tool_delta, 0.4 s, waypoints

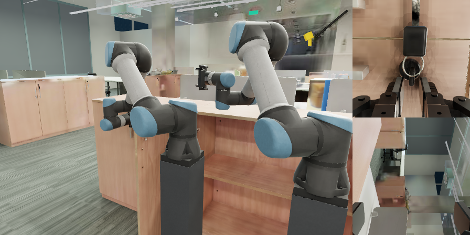R 126 75 1429, -48 0 88, 0 -100 0, 85. L -270 350 1571, 52 0 85, 0 -100 0, 17. Camera 678, 0 22 97, 100 0 0

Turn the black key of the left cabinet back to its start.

R500500500500500500501 L500499499500500501494
